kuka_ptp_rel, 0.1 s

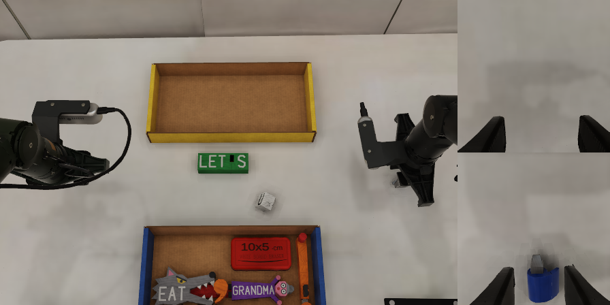R joints 0 103 -53 0 42 -96, 295 -304 53, -1 1 -100, 100 10 -1, 30. L joints -8 85 -47 1 47 -7, 270 269 128, 18 0 -98, -1 -100 0, 47. Camera -9 -11 857, 40 2 -92, 0 -100 -2

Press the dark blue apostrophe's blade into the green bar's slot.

R: PTP_REL {A1 -0.07, A2 0.99, A3 0.26, A4 0.03, A5 -1.10, A6 -0.33}
R: GRIP(30.2)
L: GRIP(47.5)
